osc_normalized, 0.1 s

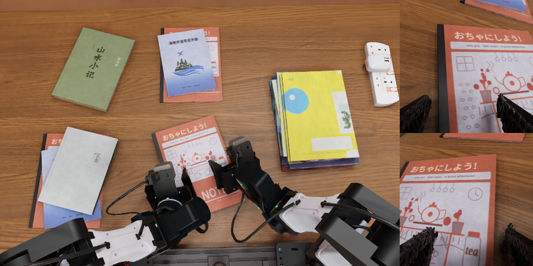R 250 -34 35, 67 46 -58, 43 -88 -20, 63. L 211 101 35, 82 -1 -57, 14 -97 22, 63. Camera 32 35 897, 32 -1 -95, -3 -100 0

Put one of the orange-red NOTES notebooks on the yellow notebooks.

[-0.001, -0.001, -0.013, 0.000, 0.000, 0.000, -0.42, 0.001, 0.002, -0.012, 0.000, 0.000, 0.000, -0.42]
